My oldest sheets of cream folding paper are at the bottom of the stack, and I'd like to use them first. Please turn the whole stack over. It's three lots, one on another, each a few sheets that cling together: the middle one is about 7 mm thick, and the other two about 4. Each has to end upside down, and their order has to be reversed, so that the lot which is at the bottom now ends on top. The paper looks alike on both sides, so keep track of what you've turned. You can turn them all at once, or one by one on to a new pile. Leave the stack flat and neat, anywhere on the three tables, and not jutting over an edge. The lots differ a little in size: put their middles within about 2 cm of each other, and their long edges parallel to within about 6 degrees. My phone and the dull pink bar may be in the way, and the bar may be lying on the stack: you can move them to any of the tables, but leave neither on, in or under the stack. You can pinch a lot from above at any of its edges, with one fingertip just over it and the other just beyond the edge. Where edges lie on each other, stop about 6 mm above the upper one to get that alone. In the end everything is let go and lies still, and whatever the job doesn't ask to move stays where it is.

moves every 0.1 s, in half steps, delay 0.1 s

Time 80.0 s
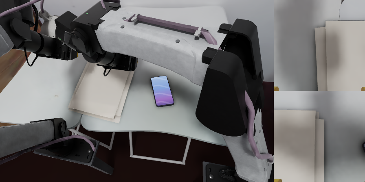C558 R482601345515579560597499477060 L431602360513580558597500478059

hold
hold
hold
hold
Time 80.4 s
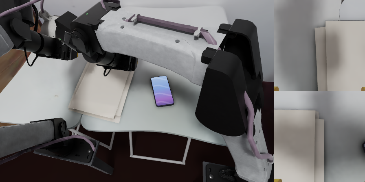C558 R482601345515579560597499477060 L431602360513580558597500478059

hold
hold
hold
hold
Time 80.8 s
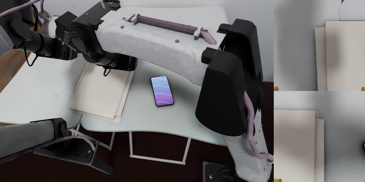C558 R482601345515579560597499477060 L431602360513580558597500478059

hold
hold
hold
hold
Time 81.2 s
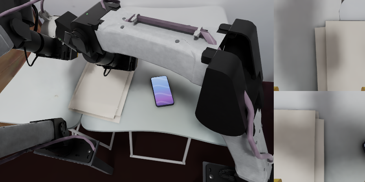C558 R482601345515579560597499477060 L431602360513580558597500478059

done
